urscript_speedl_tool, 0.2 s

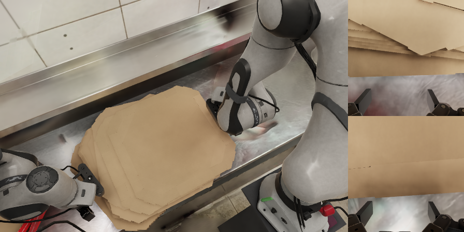R 221 971 480, -1 100 -1, -40 0 92, 88. L -324 975 163, 0 100 0, 66 0 -75, 88. Camera 988, 0 88 47, 100 0 0

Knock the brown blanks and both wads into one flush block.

speedl(in_tool([0.000, 0.002, 0.001, 0.00, 0.00, 0.00]), a=5) # right
rq_move(0) # right
speedl(in_tool([0.000, 0.000, 0.000, 0.00, 0.00, 0.00]), a=5) # left
rq_move(2) # left
